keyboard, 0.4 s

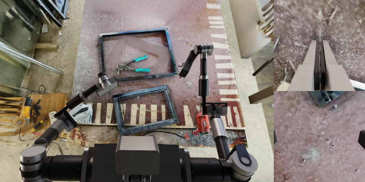R 341 1095 515, 0 100 0, 45 0 89, 82. L -185 1172 385, 0 100 -1, 84 0 55, 0. Camera 1193, 1 95 32, 100 -1 0

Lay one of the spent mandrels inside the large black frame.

L> r26 w11 x1
